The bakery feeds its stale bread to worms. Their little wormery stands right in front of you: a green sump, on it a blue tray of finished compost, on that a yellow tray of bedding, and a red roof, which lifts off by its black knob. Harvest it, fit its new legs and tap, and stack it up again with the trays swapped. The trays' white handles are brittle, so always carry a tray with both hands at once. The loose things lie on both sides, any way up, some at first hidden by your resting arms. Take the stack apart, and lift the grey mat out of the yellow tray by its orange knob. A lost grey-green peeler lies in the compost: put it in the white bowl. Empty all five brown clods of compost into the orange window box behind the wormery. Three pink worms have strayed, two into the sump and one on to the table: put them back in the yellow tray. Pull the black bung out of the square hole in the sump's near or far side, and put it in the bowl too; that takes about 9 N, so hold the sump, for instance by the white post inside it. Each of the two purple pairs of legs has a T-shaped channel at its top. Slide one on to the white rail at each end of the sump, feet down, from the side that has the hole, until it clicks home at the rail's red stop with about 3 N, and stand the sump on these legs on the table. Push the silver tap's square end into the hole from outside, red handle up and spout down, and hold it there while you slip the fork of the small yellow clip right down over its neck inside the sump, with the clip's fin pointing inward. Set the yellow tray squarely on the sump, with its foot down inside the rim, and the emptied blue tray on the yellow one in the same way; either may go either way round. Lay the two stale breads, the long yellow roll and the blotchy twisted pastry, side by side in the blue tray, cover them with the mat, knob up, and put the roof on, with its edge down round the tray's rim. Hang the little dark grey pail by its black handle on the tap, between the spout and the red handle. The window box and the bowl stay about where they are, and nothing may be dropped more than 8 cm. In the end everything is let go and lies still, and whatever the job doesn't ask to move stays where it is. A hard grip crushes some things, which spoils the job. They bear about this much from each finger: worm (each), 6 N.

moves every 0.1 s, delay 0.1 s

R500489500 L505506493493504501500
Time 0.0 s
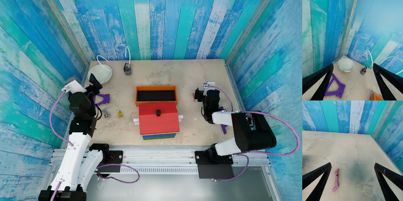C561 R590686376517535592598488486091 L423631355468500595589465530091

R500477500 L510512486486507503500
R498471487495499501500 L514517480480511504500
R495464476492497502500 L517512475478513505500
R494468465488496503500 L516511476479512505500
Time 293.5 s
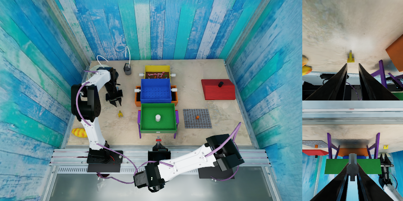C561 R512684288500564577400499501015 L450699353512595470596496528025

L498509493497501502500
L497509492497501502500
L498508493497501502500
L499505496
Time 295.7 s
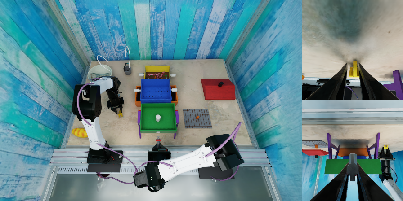C561 R512684288500564577400499501015 L449712346509594467596500527025

L502500502
L502499502
L502499502
L502499502
L502499502
L502499502
L502499502501500500475
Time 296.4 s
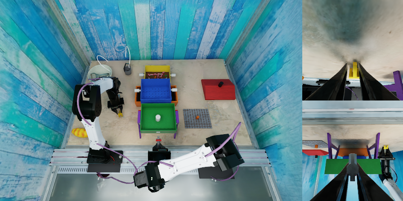C561 R512684288500564577400499501015 L449712346509594467596500527025

L502499502501500500475
L501499501501500500492
L500499501501500500494
L500499502501500500494
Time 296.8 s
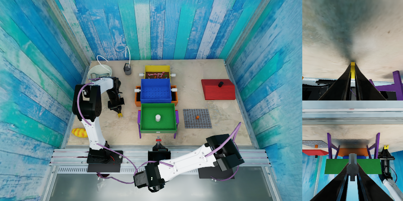C561 R512684288500564577400499501015 L449712346509594467596500528007

L500499501501500500494
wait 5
L500496501
L500493501
L500481501
L500469501
L504458499508500501494
L508449495514499502494
L513440486518498503494
L514439480518497504494
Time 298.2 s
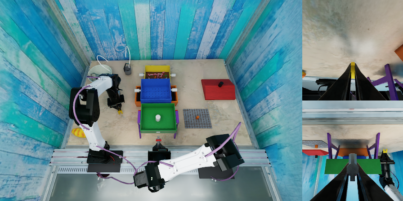C561 R512684288500564577400499501015 L452700347509598482596496526007

L515439480517495504494
L514439479515494504494
L514441475512494504494
L515440475511495504494
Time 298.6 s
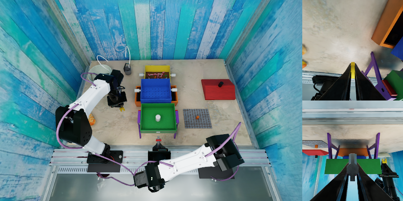C561 R512684288500564577400499501015 L459683343507600502596492526007

L522441474511498503494
L526444471511500502494
L527459468508503502494
L525471469505504502494
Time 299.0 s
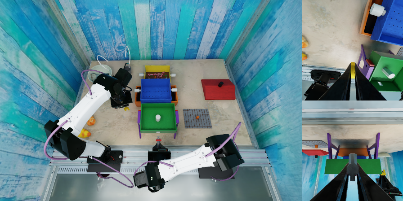C561 R512684288500564577400499501015 L472666334508598516597489520007

L522480473504504502494
L523485475504504502494
L526487476504505502494
L526489478504505501494
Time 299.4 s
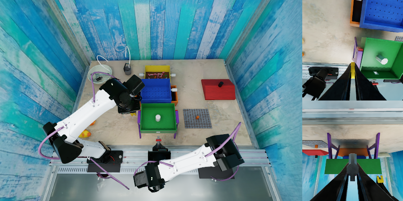C561 R512684288500564577400499501015 L482663325508598517599490509007

L526492480503504502494
L523497483502502503494
L520499487502502504494
L516499490502501503494
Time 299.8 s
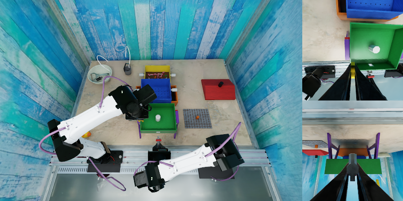C561 R512684288500564577400499501015 L492664316508598518600492501007

L509496496502499502494
L507497499502499502494
L506499500501499503494
L506501500501499504494
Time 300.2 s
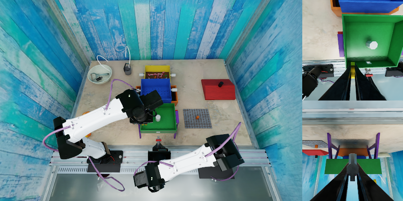C561 R512684288500564577400499501015 L495665314507598518600493500007

L506501500501499504494
L505501500501499503494
L505500500
L505500500501499503494
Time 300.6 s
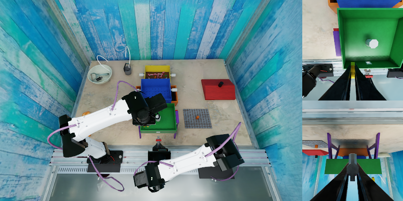C561 R512684288500564577400499501015 L497667312504598517600496500007

L504500501
L503498503
L501495504
L501494505
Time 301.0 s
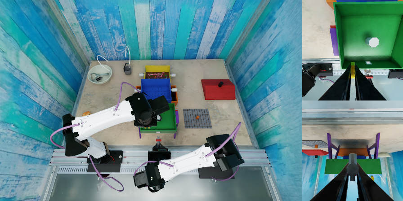C561 R512684288500564577400499501015 L498668312502599516600498500007

L501494505
L501494504
L499496503
L497498501
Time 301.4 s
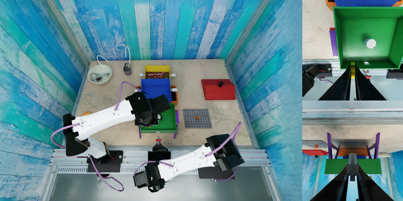C561 R512684288500564577400499501015 L499667313503598518600497500007

L496500500
L497500500
hold
hold
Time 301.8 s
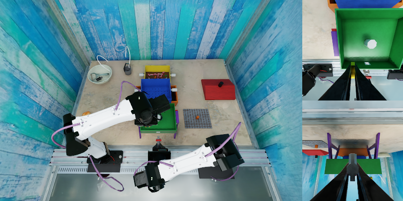C561 R512684288500564577400499501015 L498667313501598518600499500007

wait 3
R500500502
R499499503501500500490
R499498505
R499497506
R499497508
R499497509
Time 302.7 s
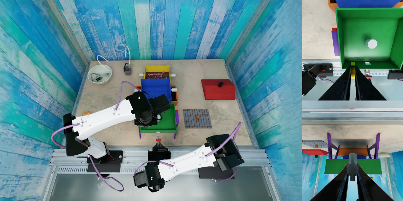C561 R512684289501564577400500502015 L498667313501598518600499500007

R498497510
R497497510
R497497508
R497496505
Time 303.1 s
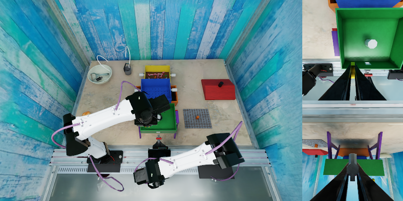C561 R513684291502565576400500502015 L498667313501598518600499500007

R497496504
R497496503
R497496503
R498496503
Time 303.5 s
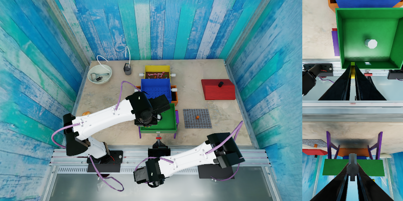C561 R512684291501565576400500501015 L498667313501598518600499500007

R498497503
R499499502
hold
hold
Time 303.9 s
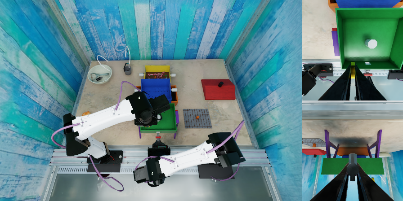C561 R512683292500564577400499501015 L498667313501598518600499500007

hold
R500500500
R500500501
R500500502
R500500502
R500500502
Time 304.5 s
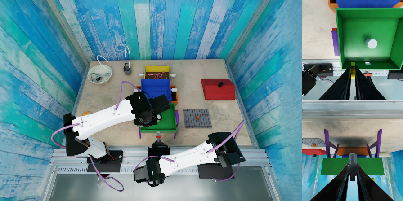C561 R512683292500564577400499501015 L498667313501598518600499500007

R500499502
R500499502
R500499502
R500499504
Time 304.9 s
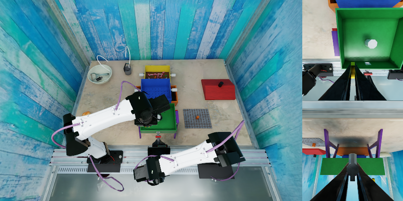C561 R512683293500564577400499501015 L498667313501598518600499500007

R500499505
R500499507
R499499507
R499499507
